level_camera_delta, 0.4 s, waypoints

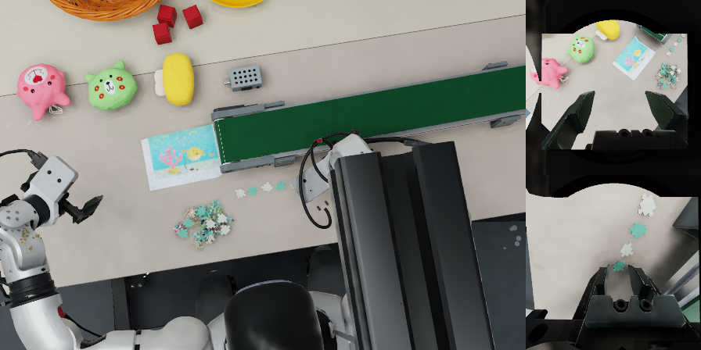R 139 1227 197, 0 100 0, -53 0 85, 29. L -306 1085 157, 41 77 49, 77 -1 -64, 76. Camera 1240, 0 99 16, 100 0 0

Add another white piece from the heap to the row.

R495489497500499500501 L500500500500500500499
